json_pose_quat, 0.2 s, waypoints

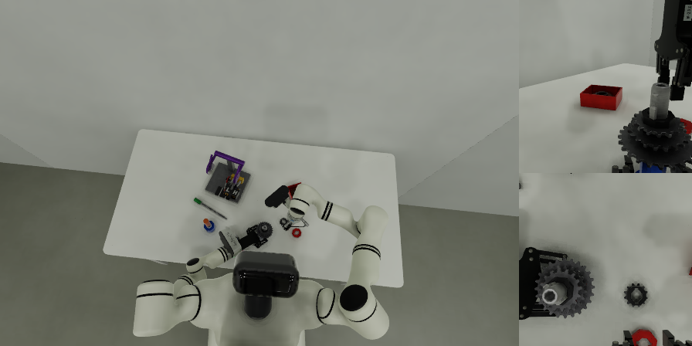R 291 -126 82, 0 0 -100, 67 -74 0, 37. L 269 -17 24, 53 -77 -35, -82 -57 0, 43. Camera 19 3 1282, 38 0 -92, 3 -100 1
{"right": {"position": [0.291, -0.126, 0.082], "rotation": [0.002, 0.933, 0.359, 0.002], "gripper": 0.037}, "left": {"position": [0.269, -0.017, 0.024], "rotation": [0.267, 0.727, -0.380, 0.506], "gripper": 0.043}}

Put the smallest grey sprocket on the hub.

{"right": {"position": [0.292, -0.127, 0.083], "rotation": [0.001, 0.934, 0.358, 0.003], "gripper": 0.038}}
